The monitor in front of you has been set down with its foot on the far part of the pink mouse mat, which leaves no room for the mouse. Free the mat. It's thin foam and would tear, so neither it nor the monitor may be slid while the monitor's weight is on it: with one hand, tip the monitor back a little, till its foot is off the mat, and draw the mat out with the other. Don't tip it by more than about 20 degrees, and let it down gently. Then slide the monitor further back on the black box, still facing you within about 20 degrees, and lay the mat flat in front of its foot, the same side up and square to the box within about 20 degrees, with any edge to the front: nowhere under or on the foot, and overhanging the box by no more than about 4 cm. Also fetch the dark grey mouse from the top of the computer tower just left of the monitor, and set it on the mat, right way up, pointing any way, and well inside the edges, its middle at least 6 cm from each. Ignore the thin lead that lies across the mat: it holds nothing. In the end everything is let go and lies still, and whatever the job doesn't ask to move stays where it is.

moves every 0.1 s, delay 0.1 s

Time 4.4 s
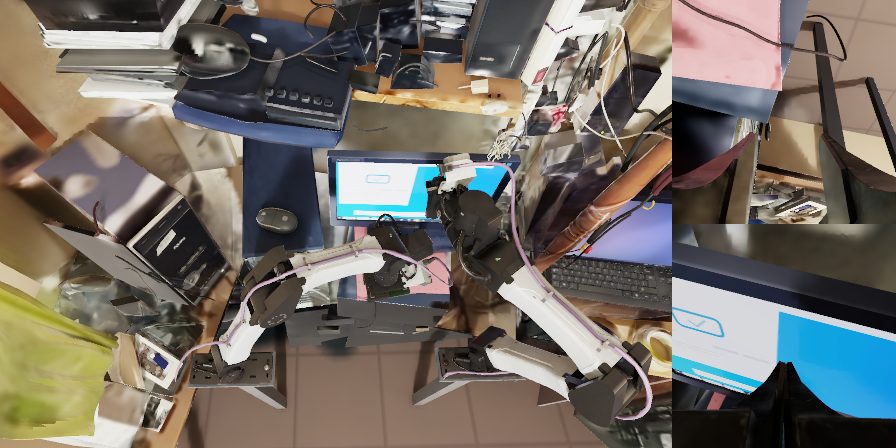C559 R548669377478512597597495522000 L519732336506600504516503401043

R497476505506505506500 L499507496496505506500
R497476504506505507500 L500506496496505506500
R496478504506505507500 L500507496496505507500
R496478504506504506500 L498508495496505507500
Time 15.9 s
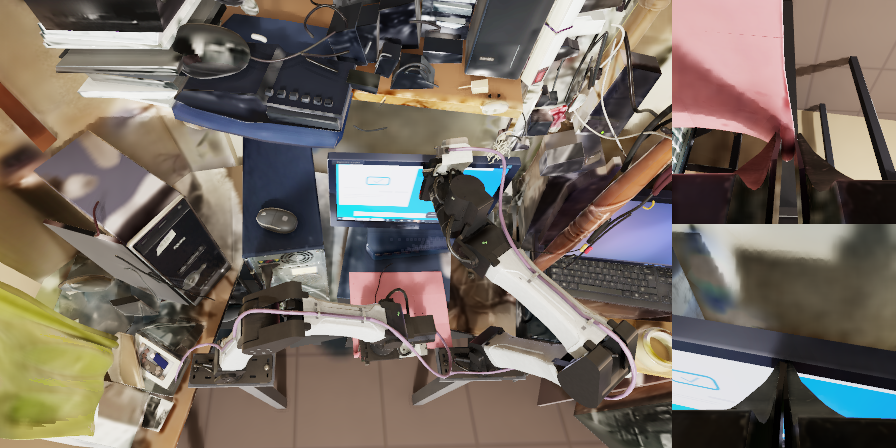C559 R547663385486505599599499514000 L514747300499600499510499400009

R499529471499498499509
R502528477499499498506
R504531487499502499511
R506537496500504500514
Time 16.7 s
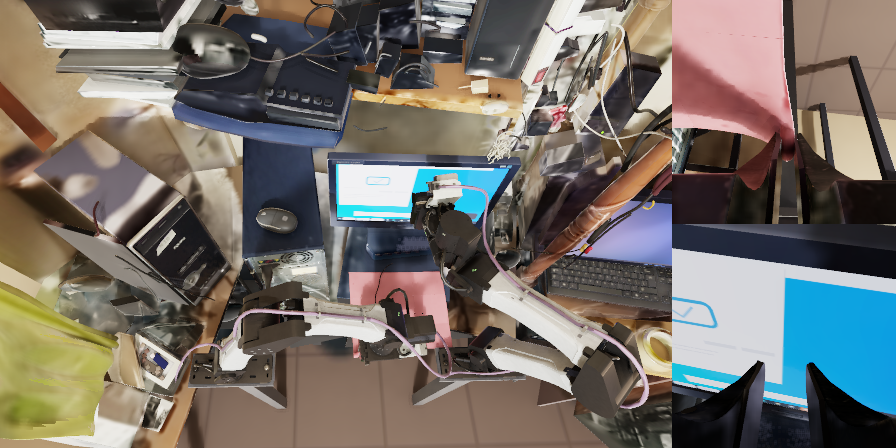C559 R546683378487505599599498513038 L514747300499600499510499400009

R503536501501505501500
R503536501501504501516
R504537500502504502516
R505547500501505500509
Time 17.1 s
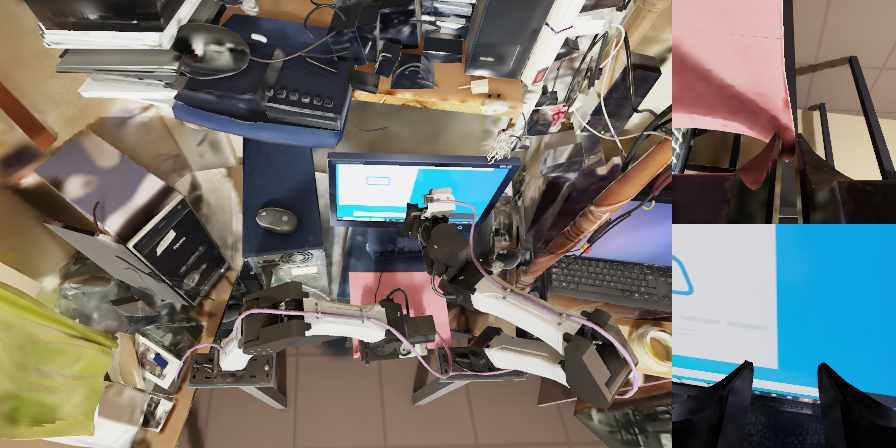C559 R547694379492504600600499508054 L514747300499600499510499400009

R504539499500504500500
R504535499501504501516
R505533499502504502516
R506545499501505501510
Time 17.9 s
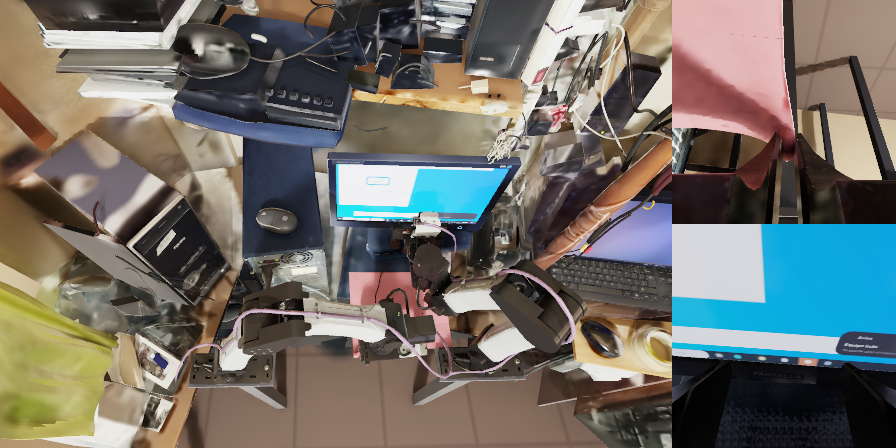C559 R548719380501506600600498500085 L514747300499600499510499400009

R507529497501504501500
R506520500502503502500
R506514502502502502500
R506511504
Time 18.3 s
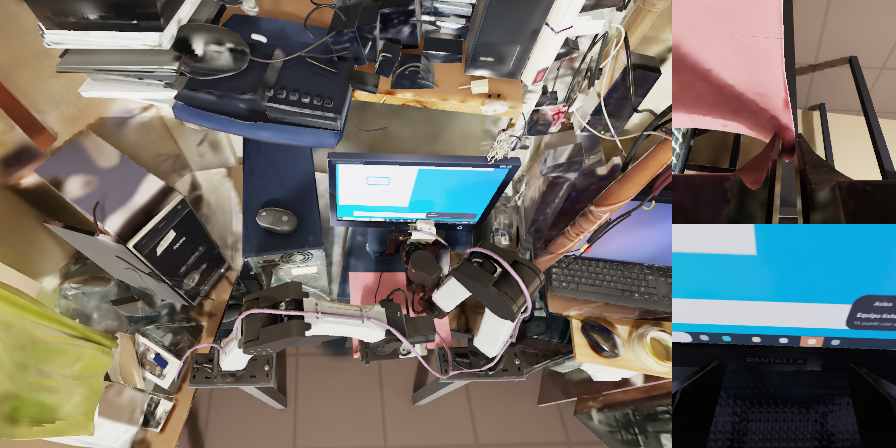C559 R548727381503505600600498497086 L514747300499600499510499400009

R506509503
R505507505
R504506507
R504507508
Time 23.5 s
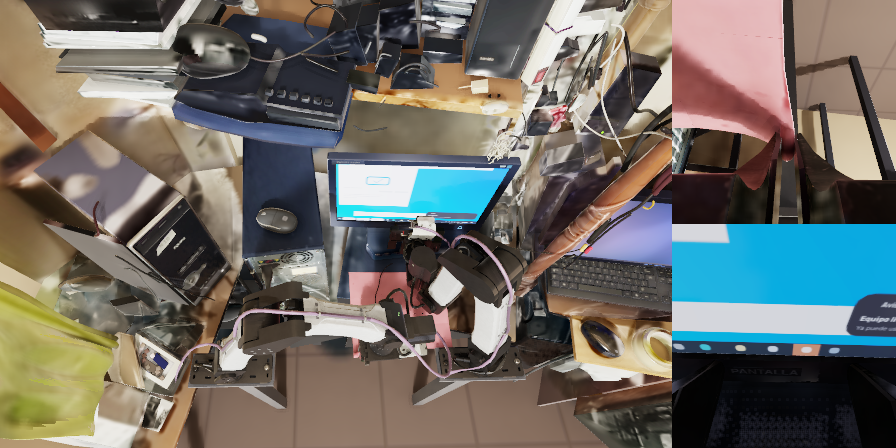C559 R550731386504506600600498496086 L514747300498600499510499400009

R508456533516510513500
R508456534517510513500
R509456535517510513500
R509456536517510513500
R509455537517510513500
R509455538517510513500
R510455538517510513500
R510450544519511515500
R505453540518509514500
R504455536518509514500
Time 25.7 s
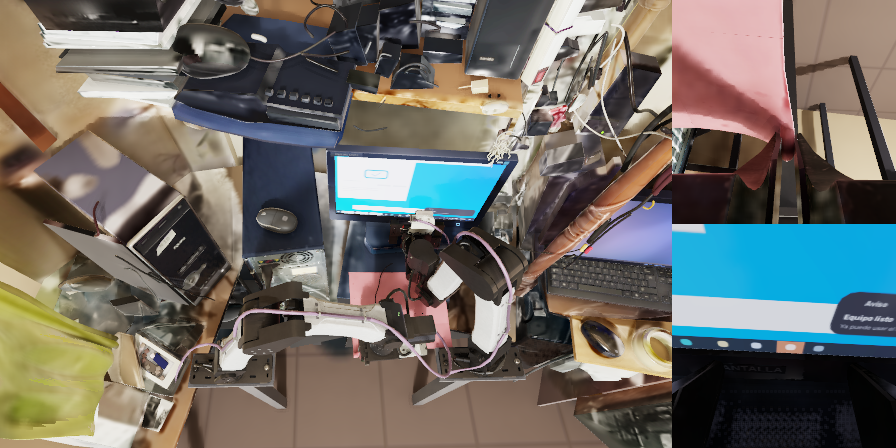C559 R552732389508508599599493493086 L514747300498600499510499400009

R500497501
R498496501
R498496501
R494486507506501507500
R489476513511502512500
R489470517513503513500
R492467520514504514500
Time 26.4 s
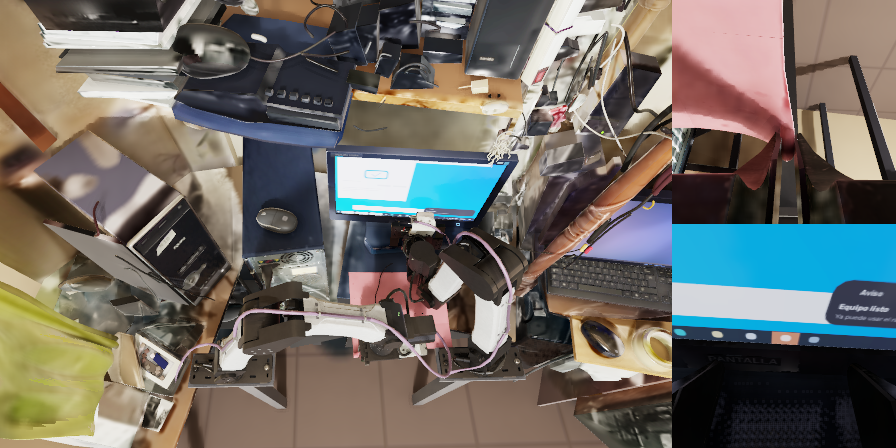C559 R552731390508506600600495493086 L514747300498600499510499400009

R496469518513505513500
R496465520514506514500
R497462522515506515500
R499459523516507516500
R499457524517507516500
R500456525517507516500
R501454526518507517500
R502453526518508517500
R503452527519508518500
R504451527519508518500
R505449528520508518500
R506448529520509519500
R507448529520509519500
R508447530521509519500
R508447531521509519500
R509447532521509519500
R509447532521509519500
R510446533521509519500
R510446534521509519500
R511446534521509519500
R512446535521509519500
R512446536521509519500
R512446536521509519500
R513446537521509519500
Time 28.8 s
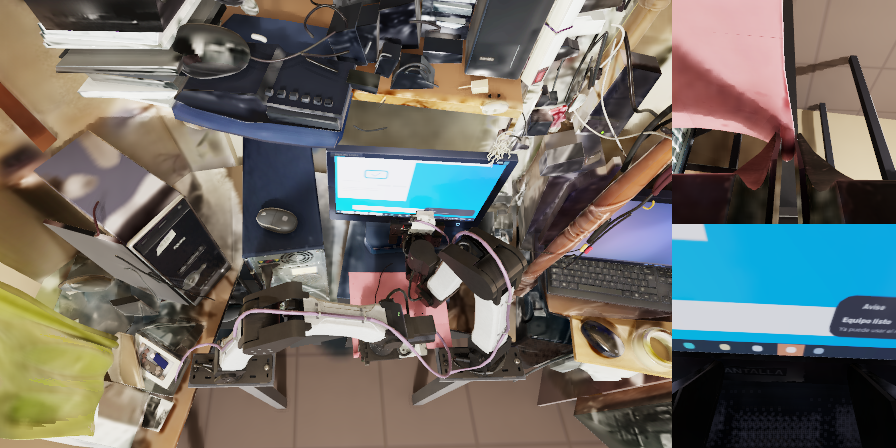C559 R552731390508506600600495493086 L514747300498600499510499400009

R513443541522510520500
R509445538521509519500
R509445538521509518500
R509442541522510520500
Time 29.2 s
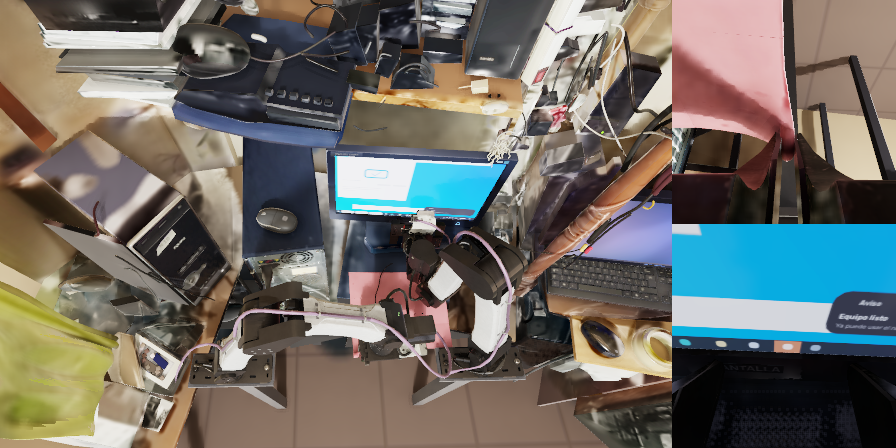C559 R552731390508506600600495493086 L514747300498600499510499400009

R507444538522509519500
R503440542523509520500
R503439541524510521500
R497439540524508521500
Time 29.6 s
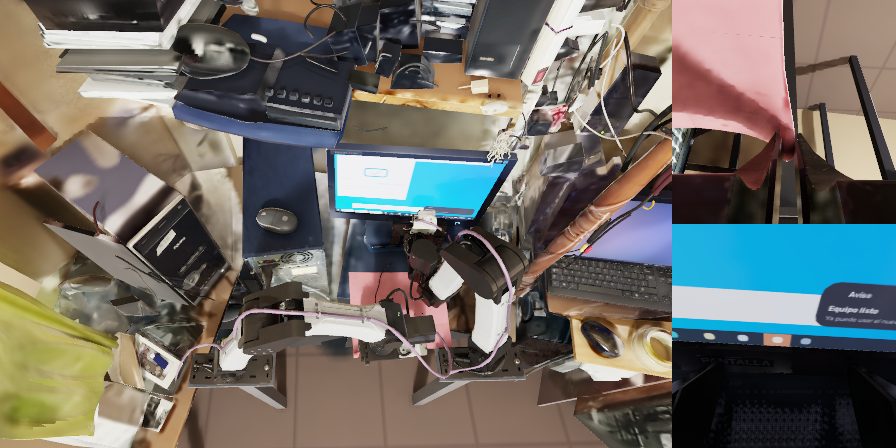C559 R553731391509507599599494491086 L514747300498600499510499400009

R501446532522507519500
R500442535523508520500
R497445533522507519500
R497441536523508520500
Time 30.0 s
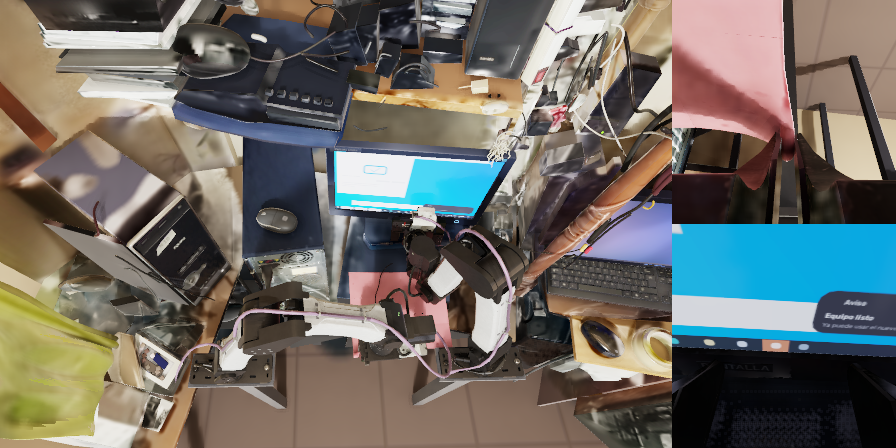C559 R554731392510507599599494491086 L514747300498600499510499400009

R494443534523507520500
R495445532522507520500
R495447532522507519500
R497447532522506519500
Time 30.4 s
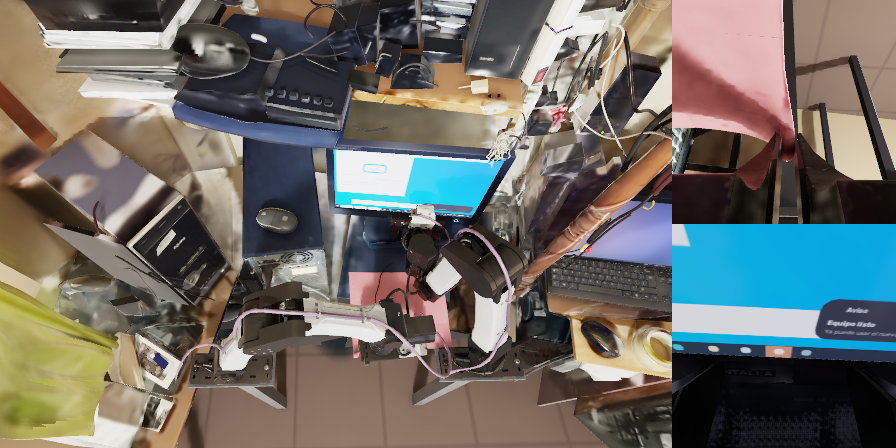C559 R553730394511505599599495490085 L514747300498600499510499400009

R498446532522506519500
R499447532521506519500
R500447533521506519500
R502446534522506519500
R503446534522506519500
R504446535522506519500
R504446536522506519500
R505446536522506519500
R506446537522506519500
R507445538522506519500
R508445538522506519500
R506445539522507519500
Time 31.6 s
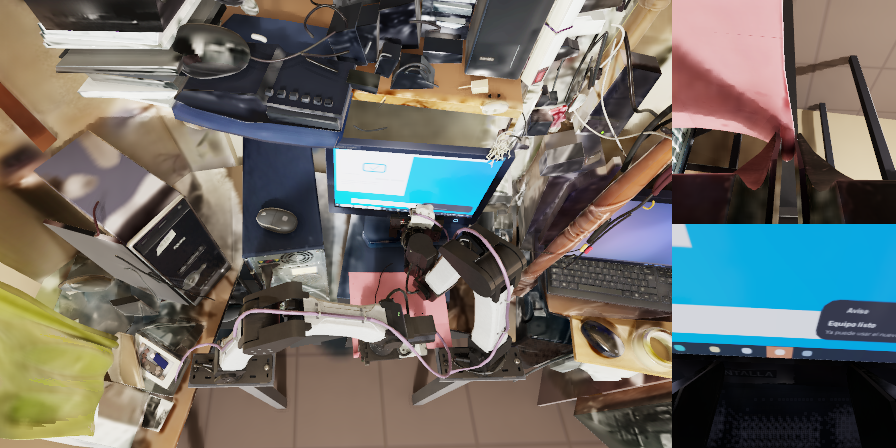C559 R552730394511505599599495490085 L514747300498600499510499400009

R505446538522507518500
R503446539522506518500
R505444540522507519500
R503445539522506518500
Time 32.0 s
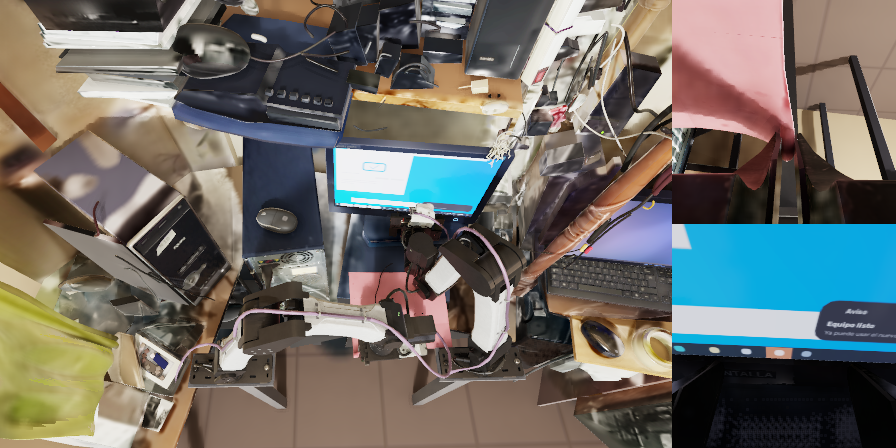C559 R553730395511505599599495490086 L514747300498600499510499400009

R506444541522507519500
R502445539522506519500
R504446538521506518500
R505446537521506518500
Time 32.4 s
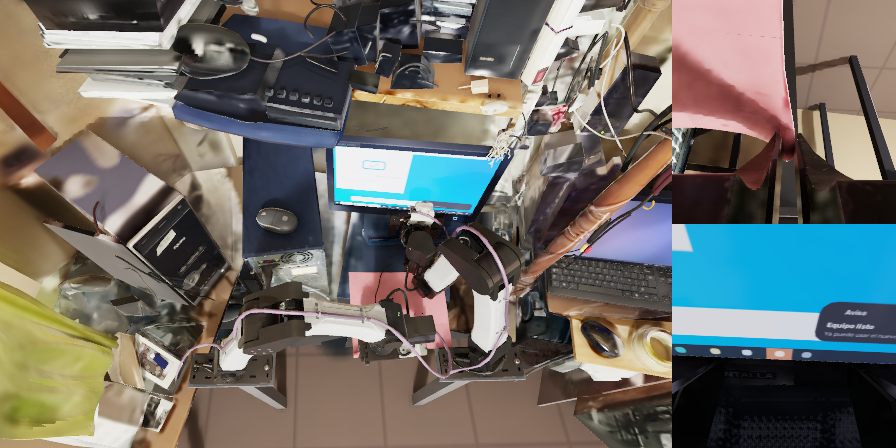C559 R552730396511504599599495489086 L514747300498600499510499400009

R506444540522507519500
R505445538521506518500
R506445538521506518500
R505442542522507519500
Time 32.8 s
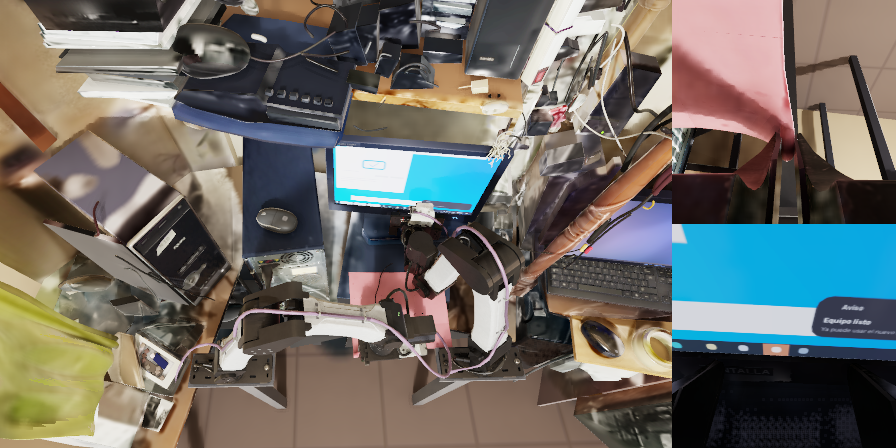C559 R553729396511504599599495489086 L514747300498600499510499400009

R502445539521506518500
R499434549525507522500
R496434545525506522500
R502446532521505519500
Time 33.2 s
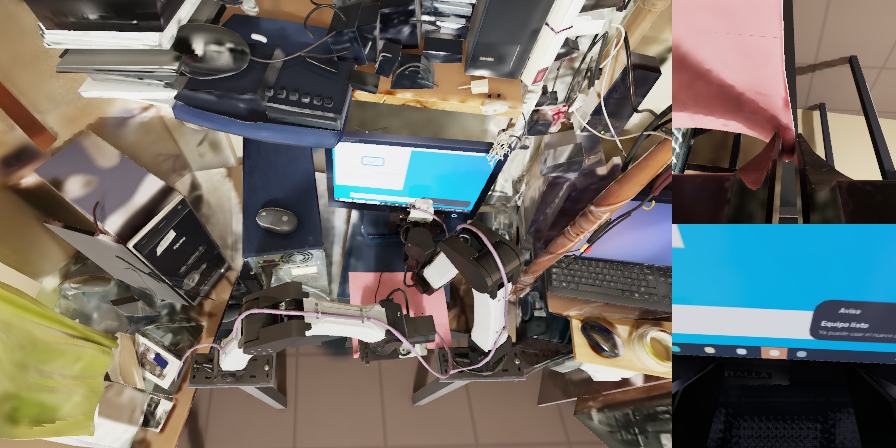C559 R553729398512504599599495488086 L514747300498600499510499400009

R504445531522505519500
R501446531521504518500
R501446531521505518500
R502446532521505518500
R503446533521505518500
R503446534521505518500
R503446534521505518500
R503446534521505518500
R504446534521505518500
R504446534521505518500
R504446534521505518500
R500500500500500500500
hold
R501499500
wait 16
R495497503502501504500
R488495506504502508500
R489489510506503509500
R492483515509504510500
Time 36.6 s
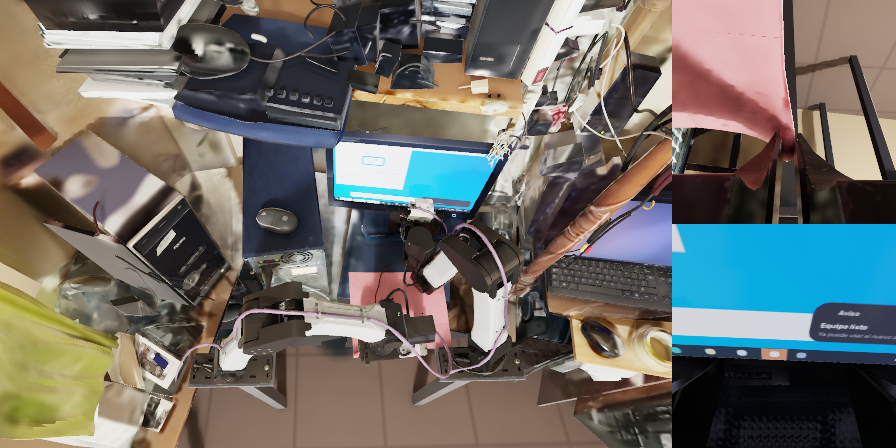C559 R553729399513504599599496487086 L514747300498600499510499400009

R496478518511505510500
R497473520512505511500
R498471522513505511500
R500468523514505512500
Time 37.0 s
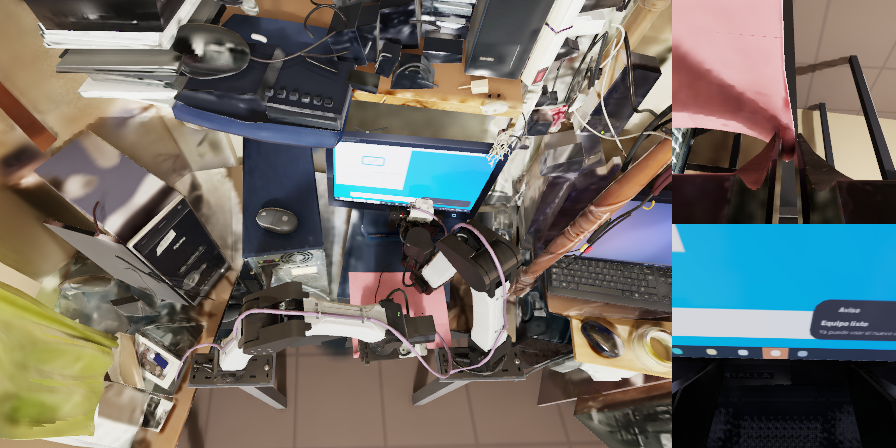C559 R553729399514503599599497486086 L514747300498600499510499400009

R501467524515505512500
R503465524515506512500
R504464525516506513500
R506462527516506513500
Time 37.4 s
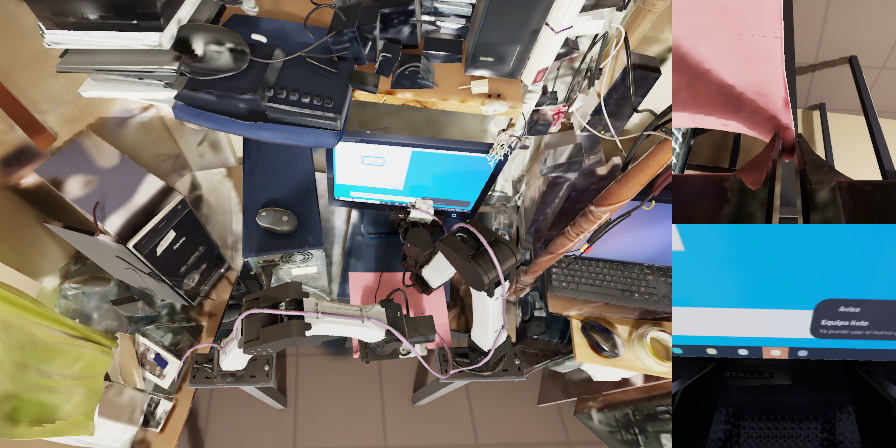C559 R553729399514503599599497486086 L514747300498600499510499400009

R503462526517506513500
R504461527517506513500
R505460528518507513500
R507459528518507513500
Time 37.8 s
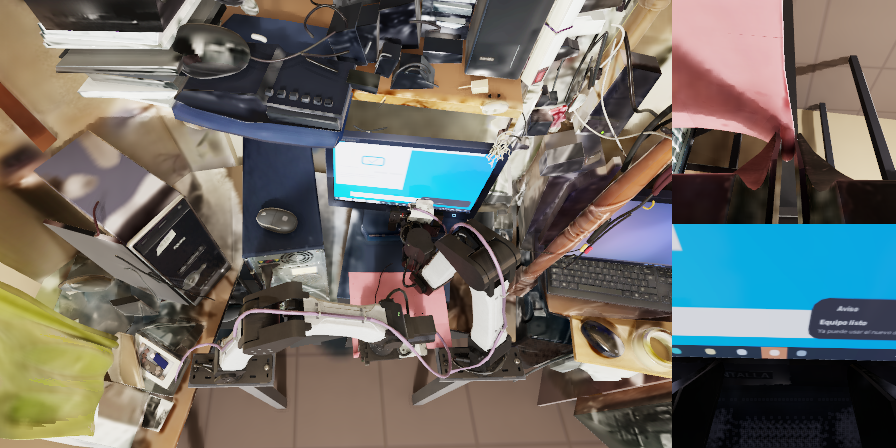C559 R553729399514503599599497486086 L514747300498600499510499400009

R508458529518507513500
R509458529518507513500
R510458530519507513500
R510458531519507513500
R511458531519507513500
R514457533519508514500
R512457533519508513500
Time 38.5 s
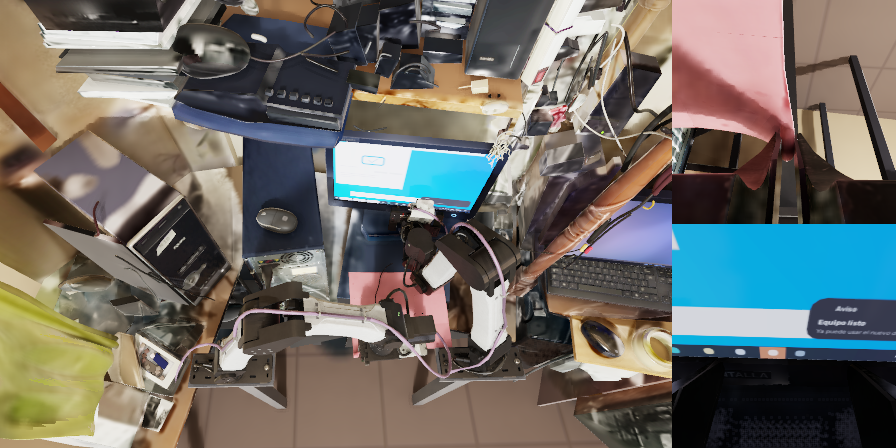C559 R553730399513503599599497487086 L514747300498600499510499400009

R514456535519509514500
R511456534519508513500
R511456534519508513500
R512456535519508513500
R512456535519508513500
R512456536519508513500
R512456537519508513500
R513456537519508513500
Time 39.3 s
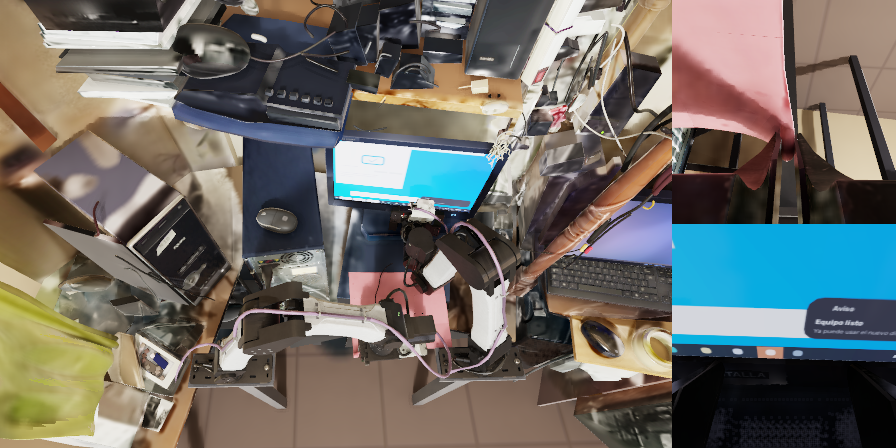C559 R553730399513503599599497487086 L514747300498600499510499400009

R515454539519509514500
R512455538519508513500
R512454540519509514500
R510454539519508513500
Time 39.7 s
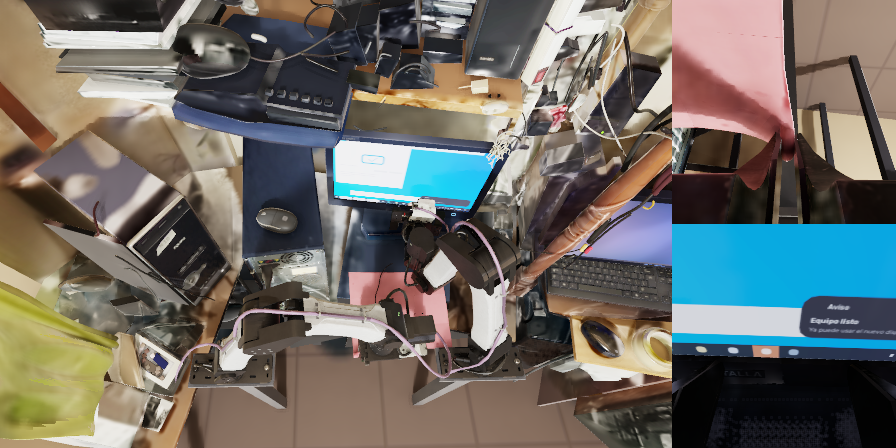C559 R554730400513503599599497487086 L514747300498600499510499400009

R511455538519508513500
R510451542520509514500
R505453539519508513500
R506448544521509515500
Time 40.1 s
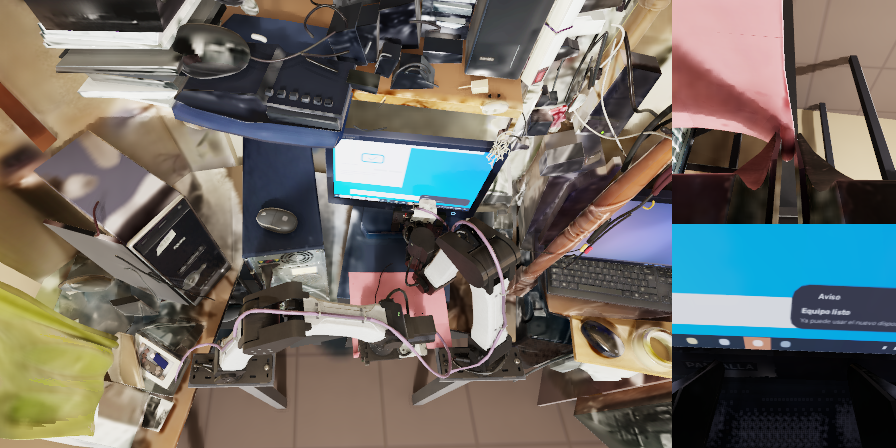C559 R555730400514503599599497486086 L514747300498600499510499400009

R501451541520507514500
R502448542521508515500
R500452539520507514500
R501447543521507515500
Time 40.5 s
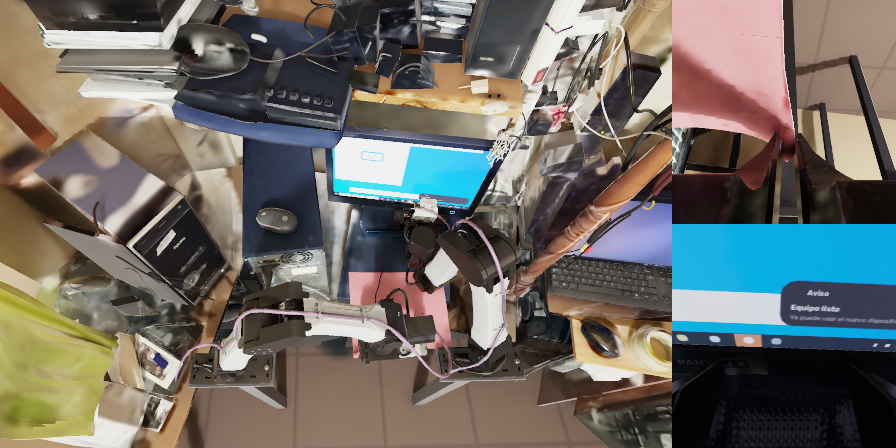C559 R557731401515503599599496485086 L514747300498600499510499400009

R497449540520506514500
R500500500500500500500
R500500500500500500500
R499497498
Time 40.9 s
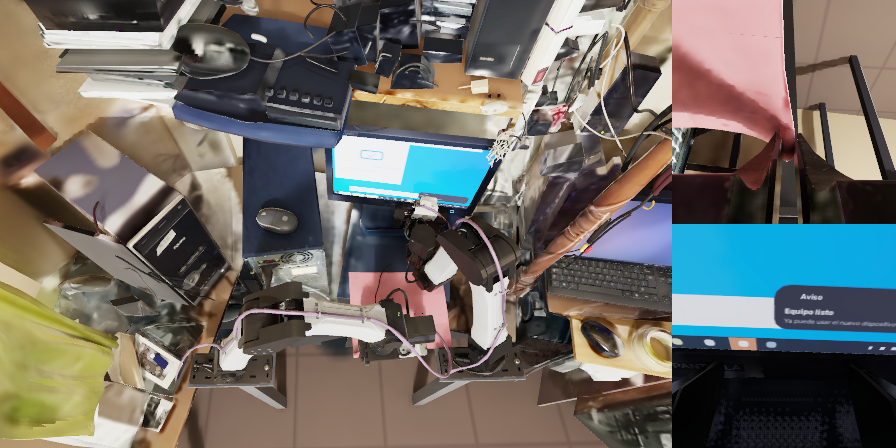C559 R557731401516504599599495485086 L514747300498600499510499400009

R498495499
R497495499
R497495499
R486489505504501505500
R473482510506501508500
R476475515508503509500
R482474516509503509500
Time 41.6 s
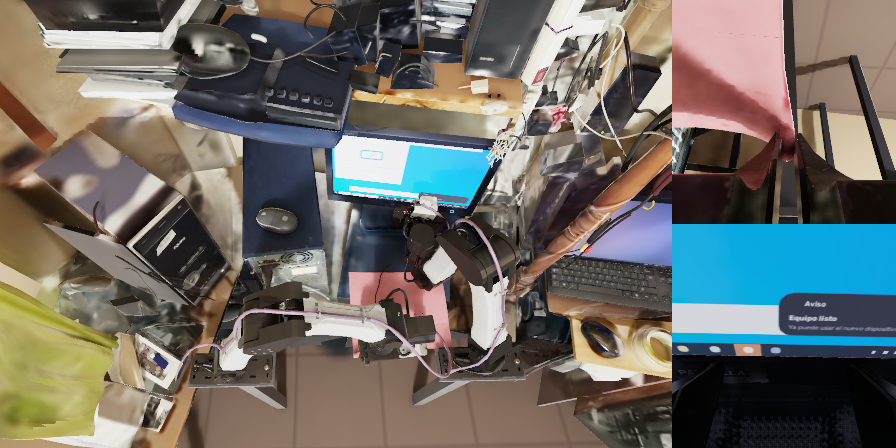C559 R553728403515501599599499485086 L514747300498600499510499400009

R494474517509504509500
R500474517510505509500
R499471518511505509500
R500468520513506510500
R501466521513506510500
R502465521514506511500
R503464522515506511500
R504462523515507511500
R504461523516507511500
R505460524517507511500
R506459524517507512500
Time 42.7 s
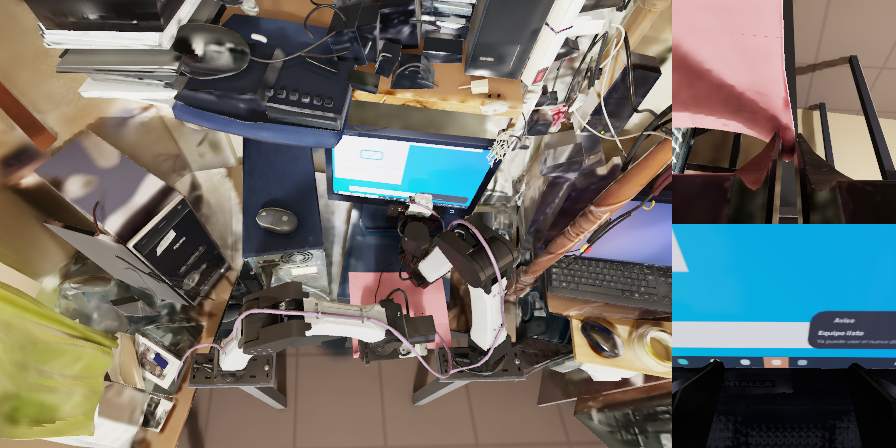C559 R552727403515500599599500485086 L514747300498600499510499400009

R507458525518507512500
R509457526518507512500
R510457526518507512500
R510457527518507512500
R511457528518507512500
R512457528518507512500
R513456529519507512500
R513456529519508512500
R514456530519508512500
R515456530519508512500
R516456531519508512500
R516456532519508512500
R517456532519508512500
R518456533519508512500
R518455533519508512500
R518455534519508512500
R518453537520508513500
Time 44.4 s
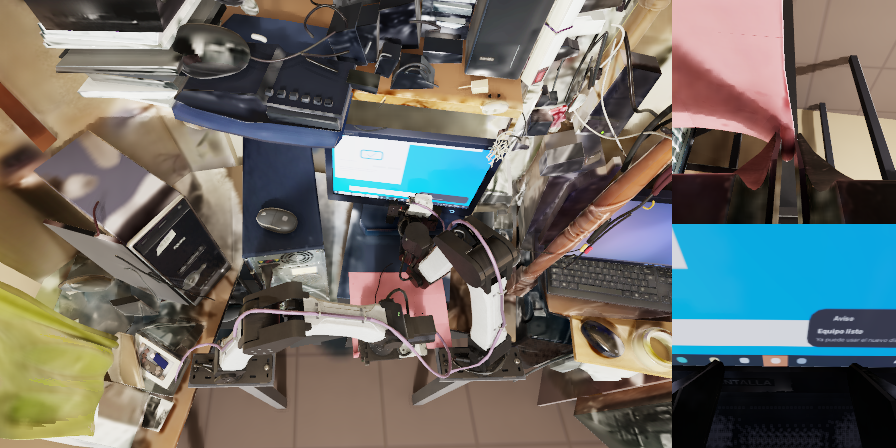C559 R552727403515500599599500485086 L514747300498600499510499400009

R514455536519508512500
R514455536519508512500
R514455536519508512500
R517453537519508513500
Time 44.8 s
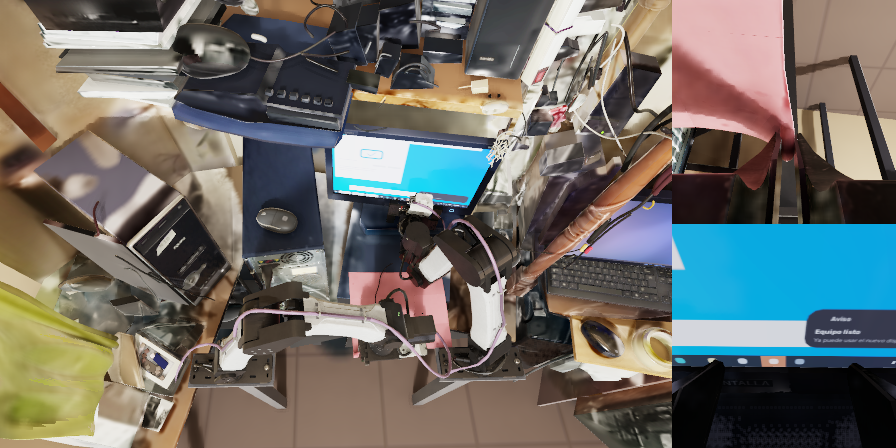C559 R552727404515499599599500485086 L514747300498600499510499400009

R514454536519508512500
R516451540520509513500
R513451538519508513500
R511441548523509515500
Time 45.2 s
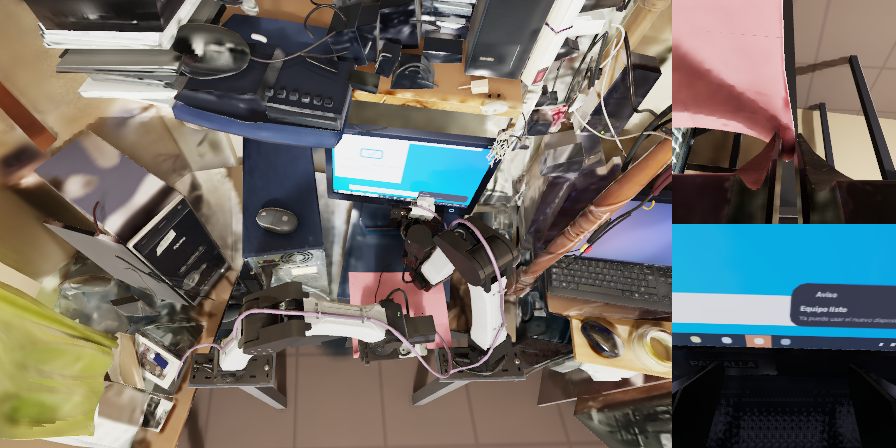C559 R555730402516502599599498484086 L514747300498600499510499400009

R504443544522507515500
R506454532519506513500
R508458527517506511500
R509458527517506511500
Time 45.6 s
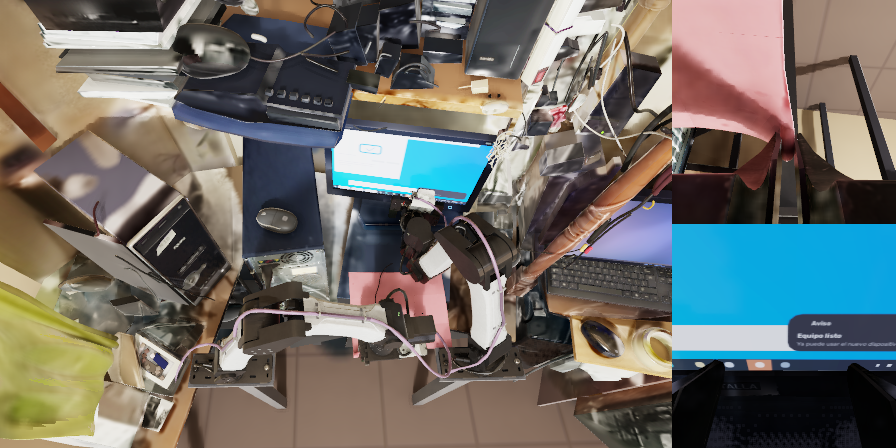C559 R554726407517498598598501483085 L514747300498600499510499400009

R509457528517506511500
R510457528517506511500
R511457529517506511500
R511457530517506511500
R512457530517506511500
R513457531517506511500
R514457531517506511500
R516457532517506511500
R516457532517506511500
R517456533518507511500
R517456533518507511500
R518455535518507512500
R513455535518506512500
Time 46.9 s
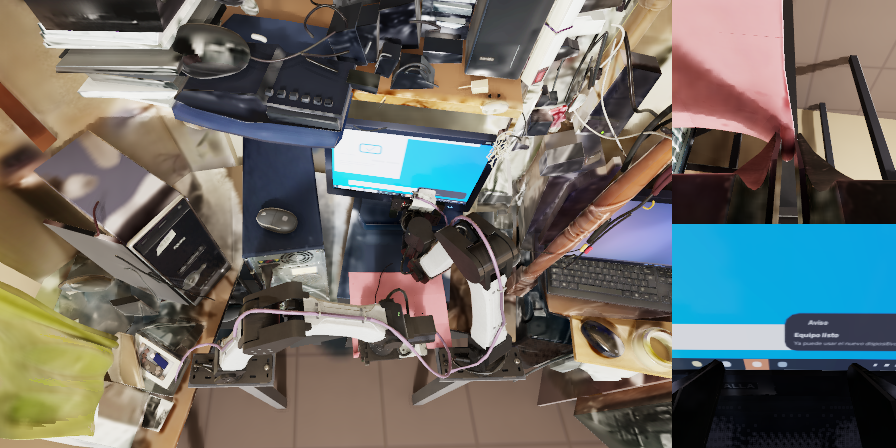C559 R554727407517498599599500483086 L514747300498600499510499400009

R515454536518507512500
R510454535518506512500
R513454536518507512500
R511454535518507512500
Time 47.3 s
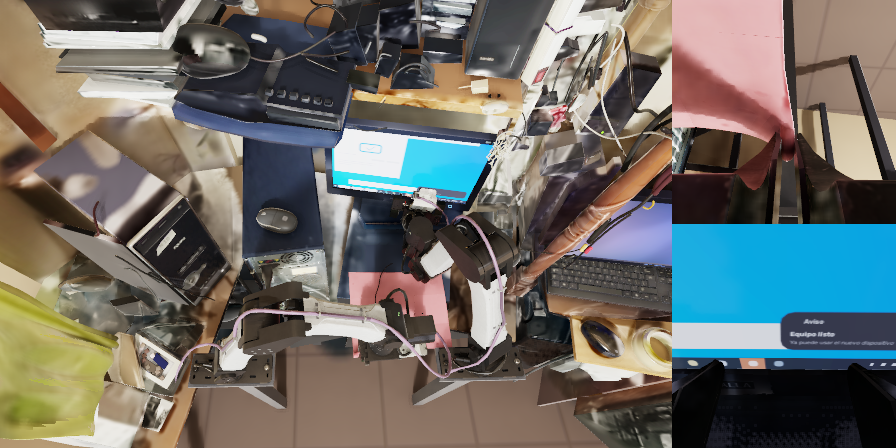C559 R555727408517498599599500483086 L514747300498600499510499400009

R512454535518507512500
R513451538519507513500
R509453536518506512500
R509445544521507514500
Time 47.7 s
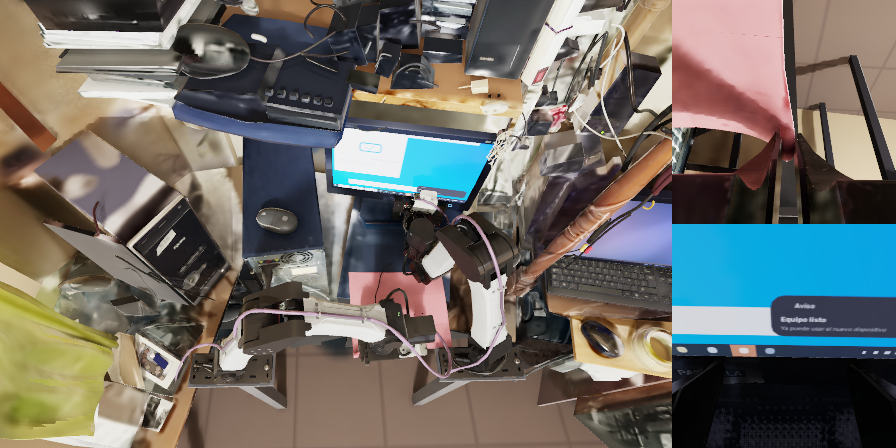C559 R556728407517500598598499483086 L514747300498600499510499400009

R505448540520506513500
R507451533519506513500
R503452532519505512500
R505452532519505513500
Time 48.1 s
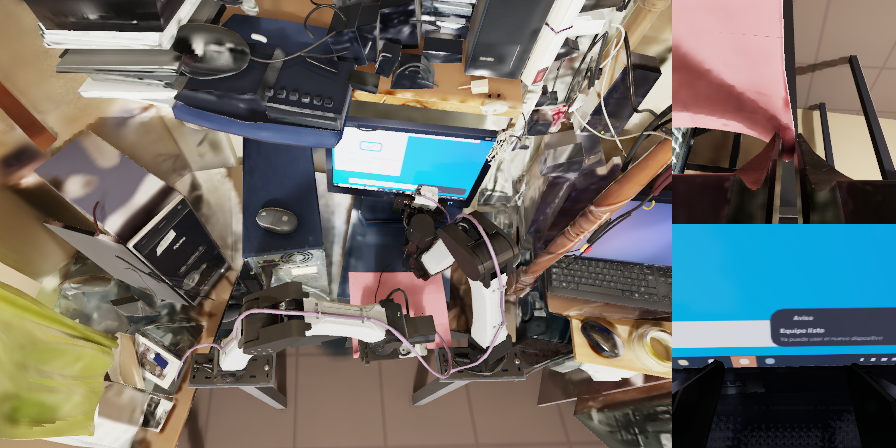C559 R557727409519498598598500481086 L514747300498600499510499400009

R501452531519505513500
R500500500500500500500
hold
R501499500
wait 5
R501492487
R501485474
R500482472
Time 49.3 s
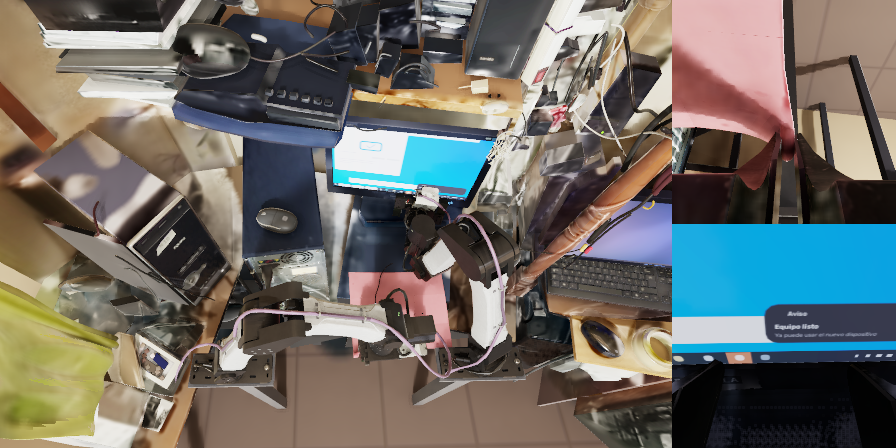C559 R558727407519499598598499481086 L514747300498600499510499400009

R506478473498500501500 L497500511501503500492
R512481473492499501500 L493501521501505500492
R519487471488499500500 L491501528501506500492
R520491472485498500500 L489501533500507500492
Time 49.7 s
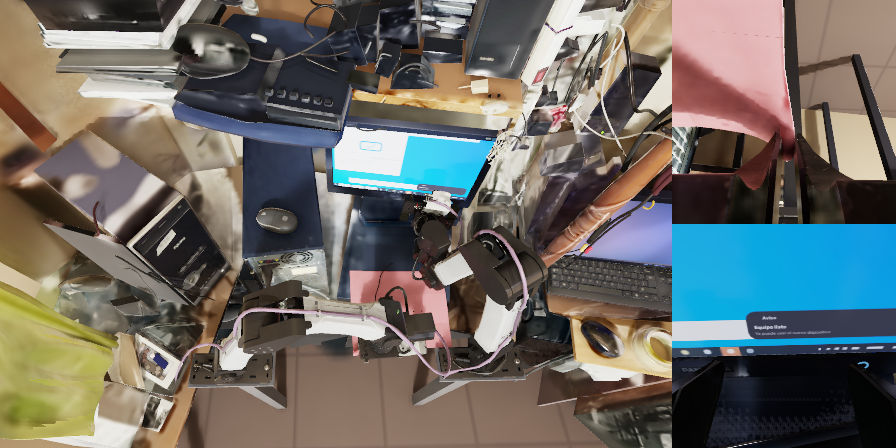C559 R562714397519498598598503481086 L513747304498600499508499400009

R523503473481498498500 L489501533501509500492
R523510471478496497500 L490501531501510499492
R522512469477495497500 L490501531501511499492
R521514468476494497500 L490500533501511499492
